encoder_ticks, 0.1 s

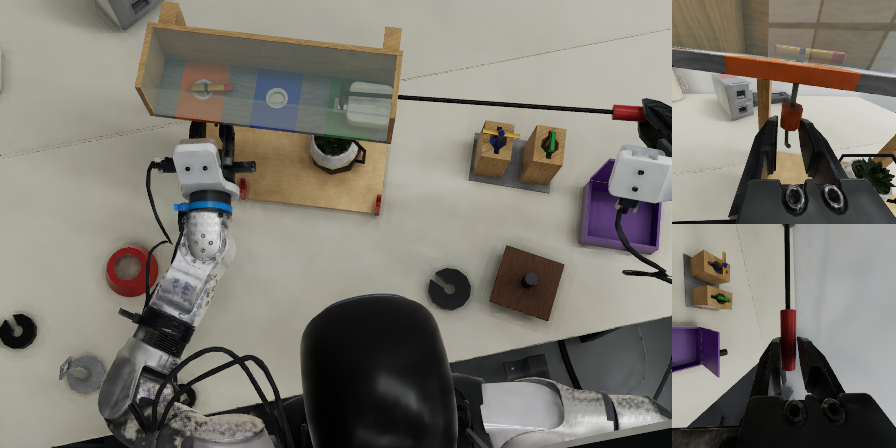R joints 29 -86 -64 1 17 -10 56, 285 -335 271, 85 12 -52, 53 -5 85, 16. L joints -37 42 -30 -2 -50 1 27, 417 124 148, 99 -15 -2, -15 -99 6, 19. Camera -5 42 1085, 27 -4 -96, -16 -99 0
2383,1071,1318,2059,2237,1936,2687,16,1626,2528,1711,2022,1484,2056,2351,19

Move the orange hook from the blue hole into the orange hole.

2383,1071,1318,2059,2237,1936,2687,0,1630,2530,1717,2028,1481,2049,2350,0
